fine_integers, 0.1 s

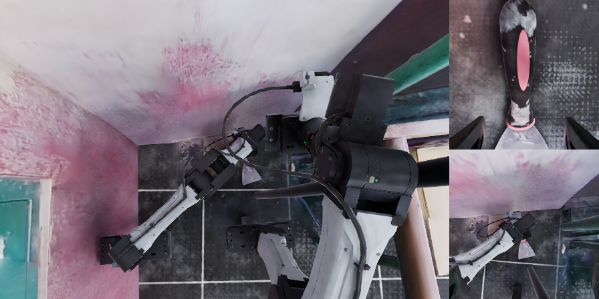R 279 -232 668, 48 2 -88, 2 -100 -1, 98. L 309 -203 64, 0 -12 -99, 22 -97 11, 60. Camera 160 -66 1132, 16 -5 -99, -8 -100 3
27856,-23153,66829,-30297,-202,-7694,9820,30891,-20313,6354,30069,3391,-214,6002

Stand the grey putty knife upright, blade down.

27854,-23152,66829,-30296,-202,-7693,9820,30350,-19724,5927,30288,3571,-540,6002
